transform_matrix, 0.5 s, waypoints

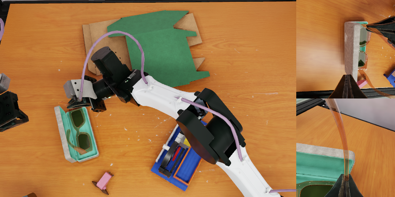R 305 232 80, -27 88 -38, 93 34 14, 3. L 229 315 180, 17 -33 -93, 30 -88 37, 0. Camera -7 -6 850, 40 2 -92, 0 -100 -2
right matrix: -0.254 0.930 -0.267 0.305 0.320 0.341 0.884 0.232 0.913 0.139 -0.384 0.080; gripper: 0.003
left matrix: 0.937 0.304 0.175 0.229 0.346 -0.878 -0.330 0.315 0.053 0.370 -0.928 0.180; gripper: 0.000

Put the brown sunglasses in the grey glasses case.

right matrix: -0.253 0.928 -0.272 0.301 0.317 0.345 0.883 0.233 0.914 0.138 -0.382 0.071; gripper: 0.000
left matrix: 0.936 0.305 0.174 0.229 0.347 -0.878 -0.330 0.315 0.053 0.369 -0.928 0.180
